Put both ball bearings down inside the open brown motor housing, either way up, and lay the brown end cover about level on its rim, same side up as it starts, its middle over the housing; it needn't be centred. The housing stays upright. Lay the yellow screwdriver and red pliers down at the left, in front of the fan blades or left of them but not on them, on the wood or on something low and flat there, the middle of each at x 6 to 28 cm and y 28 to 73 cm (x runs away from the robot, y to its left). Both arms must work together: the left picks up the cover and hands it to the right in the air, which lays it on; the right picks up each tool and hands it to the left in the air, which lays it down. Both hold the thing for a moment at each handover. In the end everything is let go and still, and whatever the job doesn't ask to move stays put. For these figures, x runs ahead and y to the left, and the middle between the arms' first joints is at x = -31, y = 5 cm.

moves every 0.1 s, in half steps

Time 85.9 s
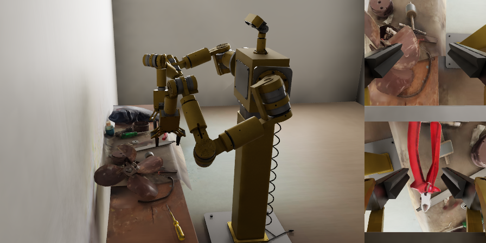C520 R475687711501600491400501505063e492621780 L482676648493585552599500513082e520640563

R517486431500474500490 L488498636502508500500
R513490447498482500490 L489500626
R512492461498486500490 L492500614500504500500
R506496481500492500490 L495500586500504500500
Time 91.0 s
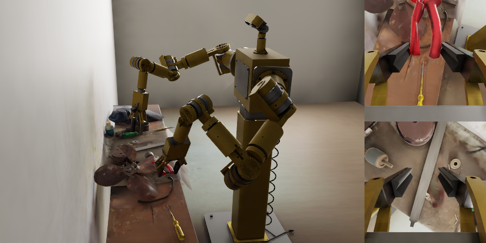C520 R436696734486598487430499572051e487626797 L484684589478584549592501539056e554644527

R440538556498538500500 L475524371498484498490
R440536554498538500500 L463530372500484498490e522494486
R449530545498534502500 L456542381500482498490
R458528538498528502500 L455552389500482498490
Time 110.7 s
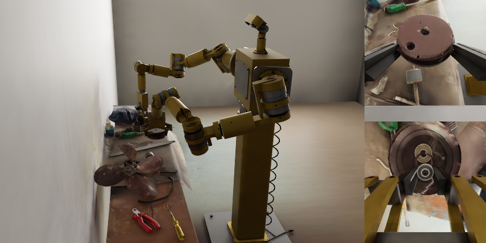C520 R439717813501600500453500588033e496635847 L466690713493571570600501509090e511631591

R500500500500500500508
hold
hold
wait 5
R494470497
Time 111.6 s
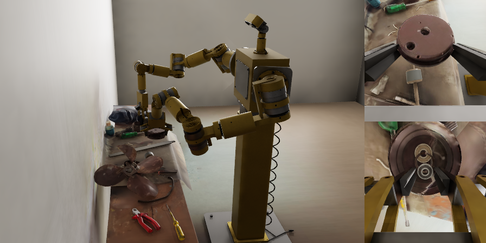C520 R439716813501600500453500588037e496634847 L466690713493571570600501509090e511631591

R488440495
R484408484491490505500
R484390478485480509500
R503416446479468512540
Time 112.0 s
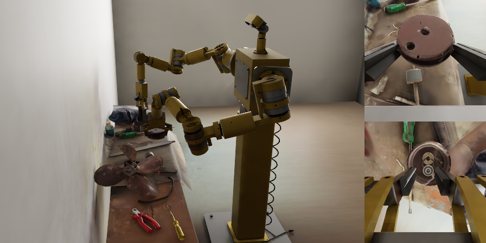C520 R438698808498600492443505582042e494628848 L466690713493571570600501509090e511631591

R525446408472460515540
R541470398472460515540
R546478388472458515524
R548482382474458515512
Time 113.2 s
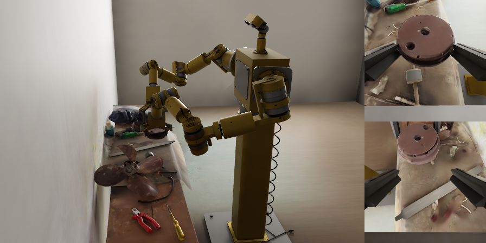C520 R462685734504574433400504498090e499647841 L466690713493571570600501509090e511631591

R523506436485480505500
R512504465492490503500
R507500489
hold
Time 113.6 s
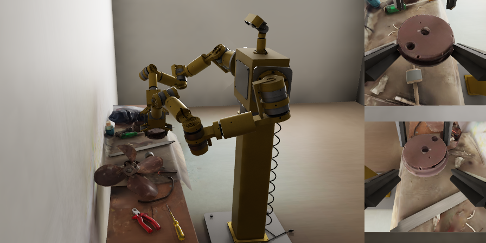C520 R464686728508571430400502491090e500650837 L466690713493571570600501509090e511631591

hold
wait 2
R499510486
R501520470
R507514467
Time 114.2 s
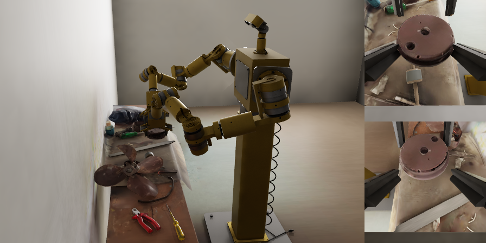C520 R465688724507571430400501491090e500651835 L466690713493571570600501509090e511631591

R505508472
R505504474
R505502474
R502500482
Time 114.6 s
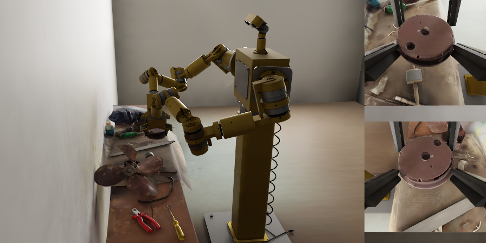C520 R466689720508571430400502491090e500652831 L466690713493571570600501509090e511631591

R501498488
R501498494500500500460
R500500498500500500460
R500500500500500500460
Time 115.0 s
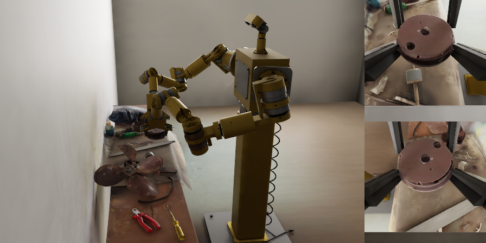C520 R466689719508571430400502491089e499652830 L466690713493571570600501509090e511631591

R500500500500500500460
R500500500500500500460
hold
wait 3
L500500500500500500514
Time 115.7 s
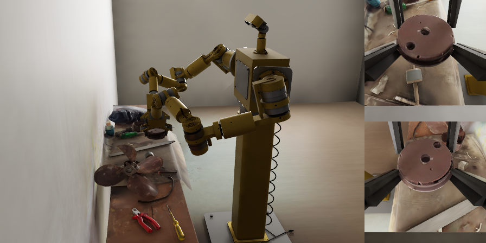C520 R466689719508571430400502491089e499652830 L466690713493571570600501509090e511631591

hold
hold
hold
hold
R495500532 L502498482
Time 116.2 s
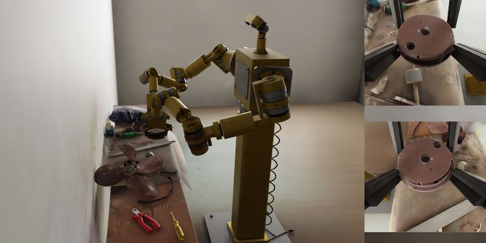C520 R465689719508571430400502491089e500652832 L466690712493571570600501509090e511631590

R492500563 L504496464
R474506594502506500490 L507486452
R462508613502512500490 L511478447
R454512620502518500490 L514468439
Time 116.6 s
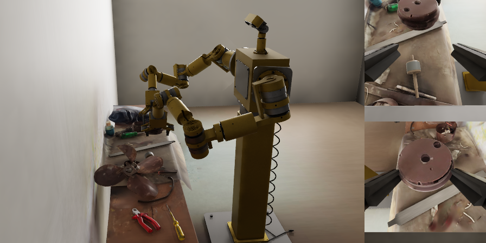C520 R460689738504571429400502496088e503650845 L469686703493571570600501509090e511631581

R449516621502522498490 L517460431
R447514623502522500490 L515458433
R447514623502520500490 L512462441
R449518625502520498490 L511472453
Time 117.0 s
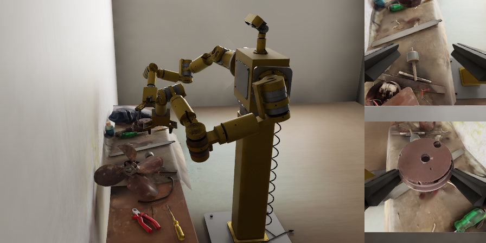C520 R449690762494570429401502510088e511646861 L472679691493571570600501509090e513629570

R449518623502522498490 L508478463
R451520624502522498490 L504488480
R457526622504520498490e532488541 L499498494
R458526618502520498490e531492533
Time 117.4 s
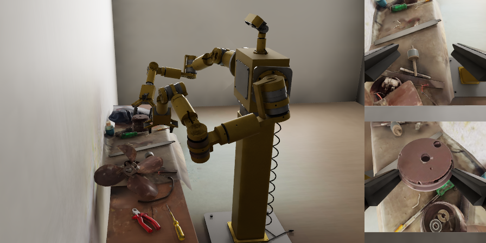C520 R439693786483571431403501525088e517642871 L473676687493571570600501509090e514629566

R461528611500520498490
R471524591502516498490
R479520570502512498490
R488510535
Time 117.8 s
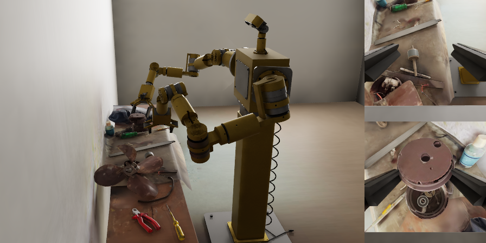C520 R433698803477571434406502535088e521640876 L473676687493571570600501509090e514629566

R497504508
hold
hold
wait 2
R510508523
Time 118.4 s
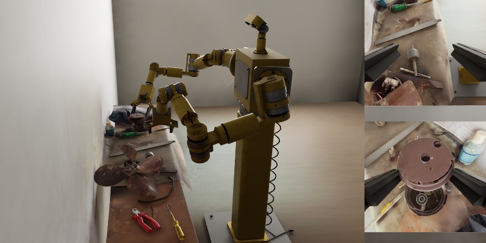C520 R433698804477571434406502535088e521640876 L473676687493571570600501509090e514629566

R518516544
R519526550
R518526544
R511522527
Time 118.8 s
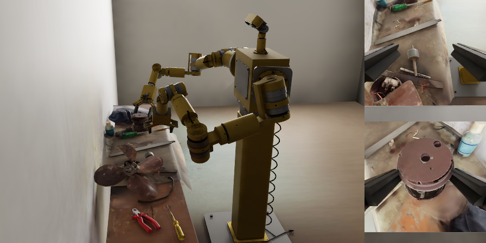C520 R436702813476571434406502535088e525640879 L473676687493571570600501509090e514629566

R507522515
R504518504
R500518500
R500512500
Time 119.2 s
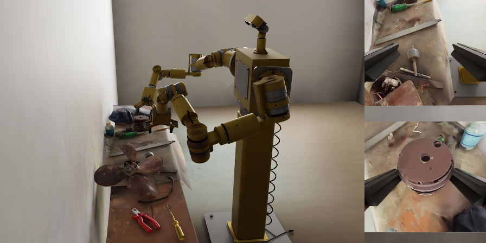C520 R437706814477572434406502535088e526641879 L473676687493571570600501509090e514629566

hold
hold
hold
hold
R500500500500500500514
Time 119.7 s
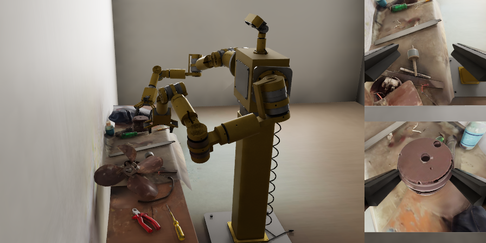C520 R437706814477572434406502535088e526641879 L473676687493571570600501509090e514629566

hold
hold
hold
hold
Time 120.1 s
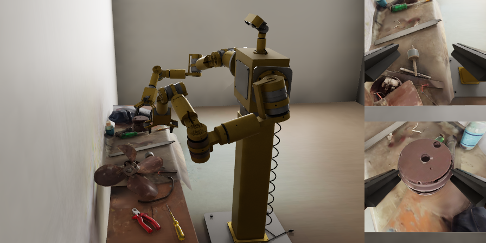C520 R437706814477572434406502535090e526641879 L473676687493571570600501509090e514629566

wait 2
R507488515
R511474529
R513458533
R513444529
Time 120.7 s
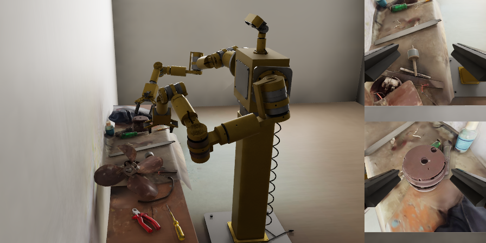C520 R437697819476571434407502536090e527638881 L473676687493571570600501509090e514629566

R511446525
R508456521
R503476510
R500494504
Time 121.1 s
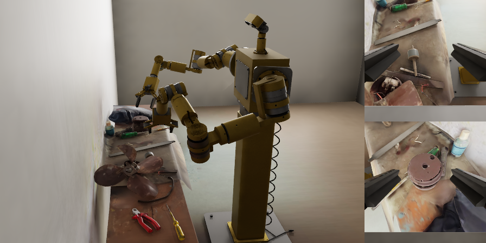C520 R439689822476571434407502536090e527636883 L473676687493571570600501509090e514629566

hold
hold
hold
hold
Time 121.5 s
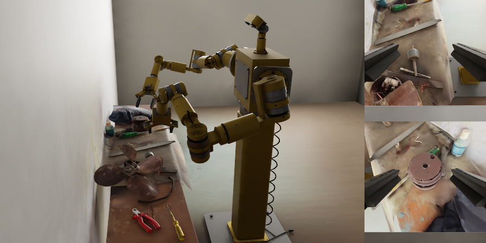C520 R439689822476571434407502536090e527636883 L473676687493571570600501509090e514629566

hold
hold
hold
hold
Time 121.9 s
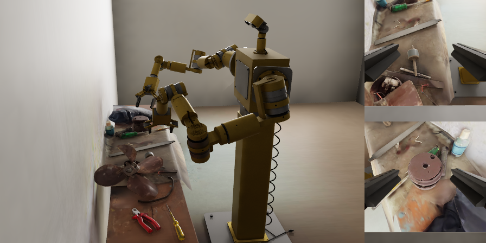C520 R439689822476571434407502535090e527636883 L473676687493571570600501509090e514629566

hold
hold
hold
hold
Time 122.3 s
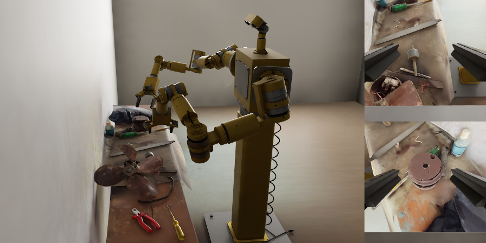C520 R439689822476571434407502536090e527636883 L473676687493571570600501509090e514629566

done
